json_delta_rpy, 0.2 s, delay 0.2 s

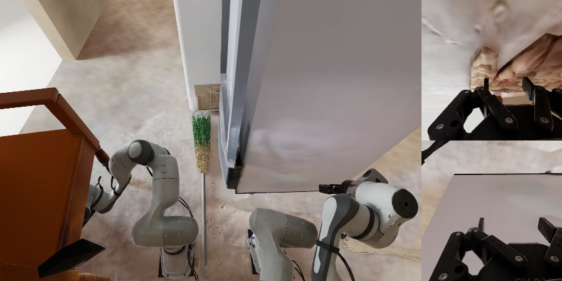R 141 -440 383, 47 0 -88, 1 100 0, 87. L 206 859 25, 31 69 -65, -89 45 5, 58. Camera -176 39 1238, 54 0 -84, -3 -100 -2

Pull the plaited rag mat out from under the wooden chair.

{"left": {"position": {"x": 1.9, "y": 3.1, "z": -2.7}, "grip": 0.66}}
